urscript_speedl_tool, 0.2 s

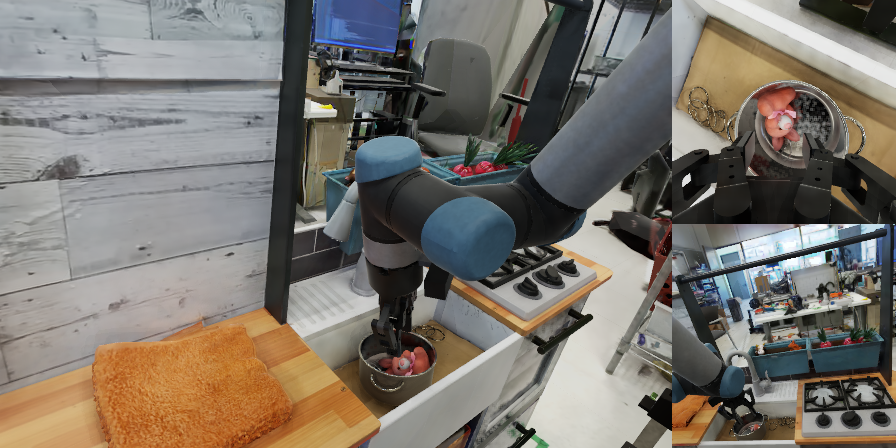R 152 404 496, 26 96 12, -40 22 -89, 44. Camera 509, 6 43 90, 99 -14 0

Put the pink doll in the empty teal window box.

speedl(in_tool([-0.002, 0.006, 0.069, 0.00, 0.00, 0.00]), a=5)
rq_move(124)
